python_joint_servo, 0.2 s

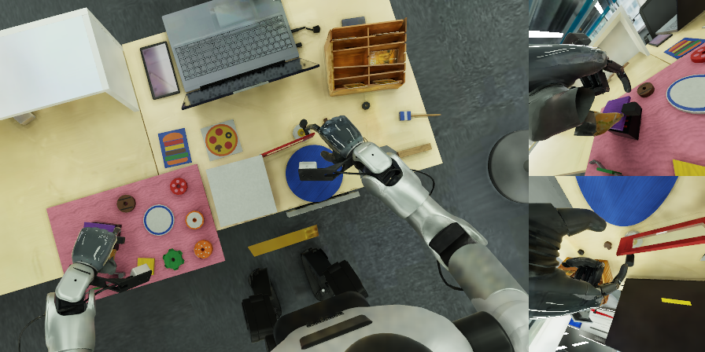R joints -31 -13 31 -76 54 15 10, 451 -145 94, 18 30 -94, 94 22 25, 67, tips 23 95 132, 19 169 137, 2 107 74, -20 110 78, -39 109 74. L joints -35 58 -47 -71 -48 1 -26, 382 454 96, 8 15 -98, -90 44 -1, 45, tips 55 -106 118, 61 -157 129, 28 -105 68, 7 -114 72, -12 -119 68. Camera 348 44 1263, 6 -2 -100, -34 -94 0
right.servo_j([-0.535, -0.228, 0.540, -1.322, 0.944, 0.266, 0.177])
right.gripper.move(0.067)
right.move_thumb(0.023, 0.095, 0.132)
right.move_index(0.019, 0.169, 0.137)
right.move_middle(0.002, 0.107, 0.074)
right.move_ring(-0.020, 0.110, 0.078)
right.move_little(-0.039, 0.109, 0.074)
left.servo_j([-0.606, 1.007, -0.827, -1.237, -0.841, 0.014, -0.453])
left.gripper.move(0.045)
left.move_thumb(0.055, -0.106, 0.118)
left.move_index(0.061, -0.157, 0.129)
left.move_middle(0.028, -0.105, 0.068)
left.move_ring(0.007, -0.114, 0.072)
left.move_little(-0.012, -0.119, 0.068)

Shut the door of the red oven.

right.servo_j([-0.533, -0.221, 0.544, -1.279, 0.957, 0.228, 0.160])
right.gripper.move(0.073)
right.move_thumb(0.024, 0.096, 0.132)
right.move_index(0.019, 0.168, 0.137)
left.gripper.move(0.042)
left.move_index(0.061, -0.158, 0.129)
